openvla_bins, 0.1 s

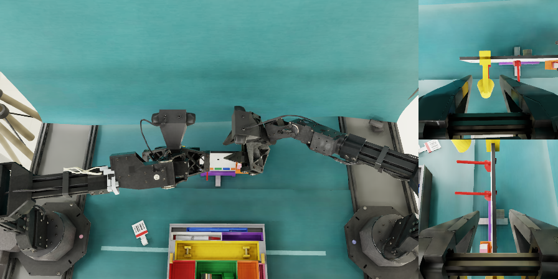R 50 27 890, -70 26 67, 2 -92 38, 35. L -72 40 845, 4 -12 99, 100 1 -4, 33. Camera 1031, -2 -42 -91

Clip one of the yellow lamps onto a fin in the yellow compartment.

128 128 128 128 128 128 152 128 128 130 128 128 128 139
